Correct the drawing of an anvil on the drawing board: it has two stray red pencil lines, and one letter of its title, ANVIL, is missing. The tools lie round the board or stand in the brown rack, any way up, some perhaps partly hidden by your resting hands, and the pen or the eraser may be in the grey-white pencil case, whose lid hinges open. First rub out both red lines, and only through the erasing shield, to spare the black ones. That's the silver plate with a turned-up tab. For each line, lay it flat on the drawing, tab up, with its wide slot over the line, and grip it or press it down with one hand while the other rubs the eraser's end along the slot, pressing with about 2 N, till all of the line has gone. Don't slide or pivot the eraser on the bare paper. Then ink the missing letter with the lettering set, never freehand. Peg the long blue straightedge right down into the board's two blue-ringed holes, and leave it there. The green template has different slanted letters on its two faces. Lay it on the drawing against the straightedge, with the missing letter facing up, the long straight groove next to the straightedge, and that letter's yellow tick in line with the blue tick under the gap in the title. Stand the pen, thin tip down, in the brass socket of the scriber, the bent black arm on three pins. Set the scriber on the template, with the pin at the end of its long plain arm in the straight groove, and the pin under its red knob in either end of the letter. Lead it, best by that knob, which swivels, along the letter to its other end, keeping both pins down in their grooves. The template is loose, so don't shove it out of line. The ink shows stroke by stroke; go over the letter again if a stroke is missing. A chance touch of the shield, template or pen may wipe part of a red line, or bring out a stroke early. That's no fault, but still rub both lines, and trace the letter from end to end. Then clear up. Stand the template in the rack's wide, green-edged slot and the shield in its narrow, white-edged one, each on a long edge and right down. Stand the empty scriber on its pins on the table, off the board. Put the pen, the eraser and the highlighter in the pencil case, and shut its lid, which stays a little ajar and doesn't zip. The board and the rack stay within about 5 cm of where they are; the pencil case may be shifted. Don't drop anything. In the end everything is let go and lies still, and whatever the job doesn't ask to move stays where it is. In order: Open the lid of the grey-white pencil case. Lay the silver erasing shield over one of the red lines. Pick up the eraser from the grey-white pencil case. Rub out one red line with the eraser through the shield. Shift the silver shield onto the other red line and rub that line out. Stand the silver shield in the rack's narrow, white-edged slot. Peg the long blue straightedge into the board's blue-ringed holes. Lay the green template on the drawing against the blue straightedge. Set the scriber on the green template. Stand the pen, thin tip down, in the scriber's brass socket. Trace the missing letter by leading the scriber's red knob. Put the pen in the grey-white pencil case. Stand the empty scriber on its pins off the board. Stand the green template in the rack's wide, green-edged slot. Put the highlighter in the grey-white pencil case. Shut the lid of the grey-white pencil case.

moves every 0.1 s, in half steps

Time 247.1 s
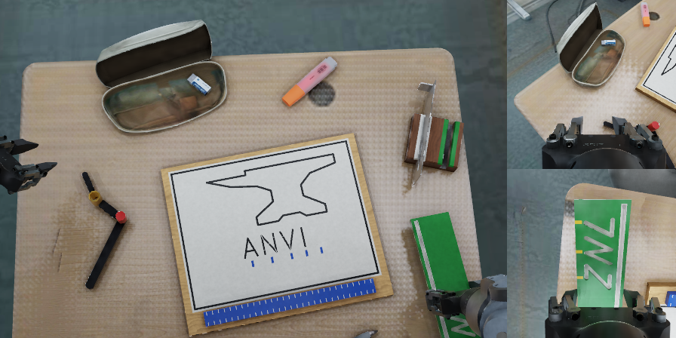C574 R585822291494595530403501478066e654689251 L424796337535584541574502433043e382681233

R472498500500484500490 L533528460494492504500
R474498502500486500490 L533526464494492504493
R462500501500478500490 L529534460491484507493
R456500503500474500490 L546542445489484507495
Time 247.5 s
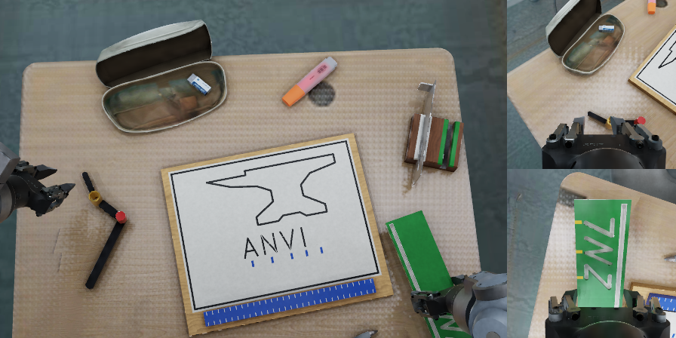C574 R578822291490595529407501464066e652690255 L430803329527588539580502440038e382682233

R472500500500484500490 L533526464494490504500
R474498502500486500490 L535528465494492504500
R466500501500480500490 L531536462493484509500
R456498505500476502490e491512517 L548542448491484507500
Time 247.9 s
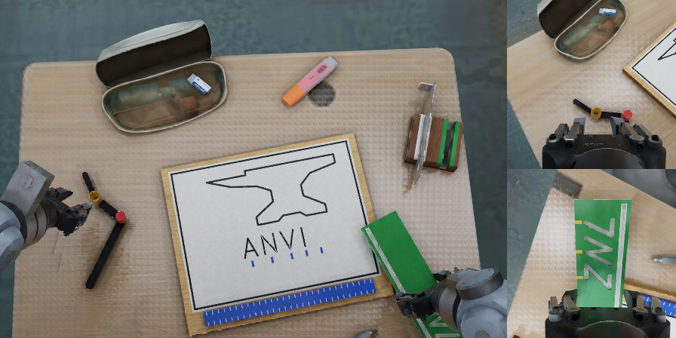C574 R571821292486595527412500452066e650691259 L437809322518591538586504449037e383684235

R476500502500484500490e496510506 L535526463494492504500
R476502502500486500490 L531528464494492504493
R466504499498480500490 L531534460493484508493
R458500503500476500490 L546542447489484507495
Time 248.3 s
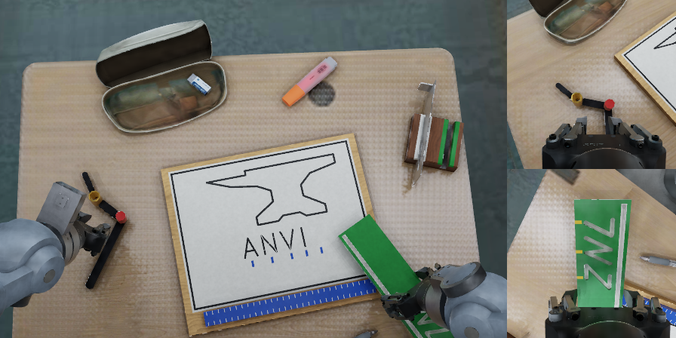C574 R565821292482595524420500440066e648693263 L443816314510593535591506458031e384687239

R477498506502484500490 L533526466494492504500
R468500503500480500490 L515508489
R452502504498468498490
R435498509500462500490
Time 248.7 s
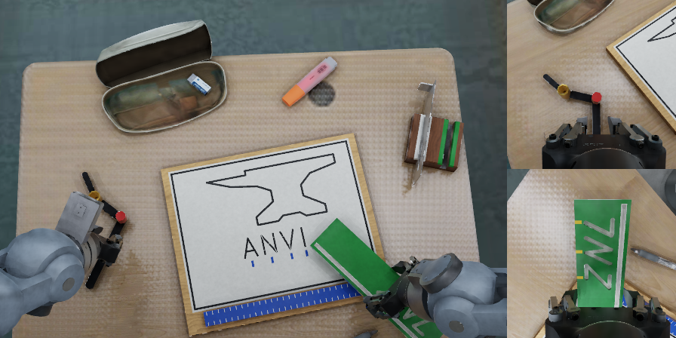C574 R555820292477595520433500426066e644694270 L446818312509594533591506460031e385689242

R439498511502464500490
R441500507500464500490
R441500509500464500490
R443498512502464498490 Le503492512
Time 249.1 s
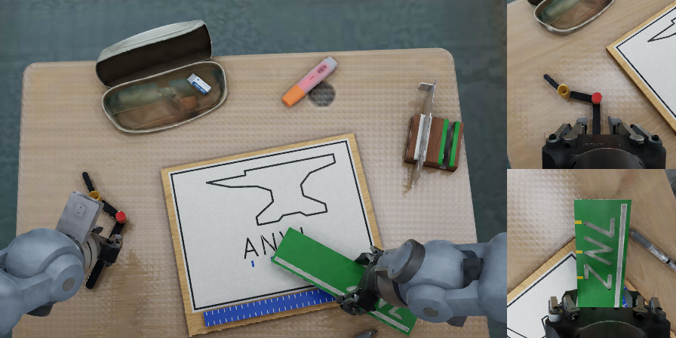C574 R542820293472595514455500411066e635694280 L446818312509594533591506460031e385689242

R441498509502462498490 Le503490512
R439500509500462500490
R441500511500464500490e427472566
R443500514502464498490e419466566
